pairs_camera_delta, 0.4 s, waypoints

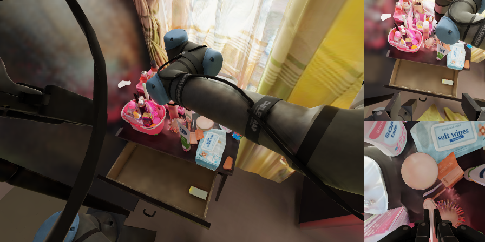R 32 -61 733, 17 63 76, -62 67 -41, 10. L -157 -5 250, 17 19 97, 98 10 -20, 88. Camera 696, -10 -58 -81

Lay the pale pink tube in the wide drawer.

R: position x=-111 y=+40 z=-108 rotation rx=-5.2 ry=-12.3 rz=+2.9 grip=-10 | L: position x=+0 y=+0 z=+0 rotation rx=+0.0 ry=+0.0 rz=+0.1
